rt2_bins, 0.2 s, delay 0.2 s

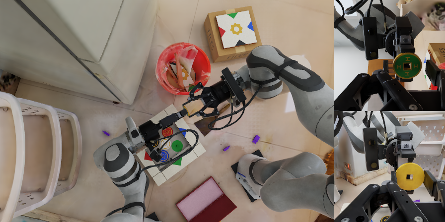R 401 -110 330, 0 100 0, 100 0 -3, 44. L 400 -90 331, 0 -100 0, 0 0 -100, 57. Camera 373 42 1100, 8 -11 -99, -49 -87 5

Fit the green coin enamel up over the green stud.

0 128 128 128 128 128 128 243 128 128 128 128 128 128 149
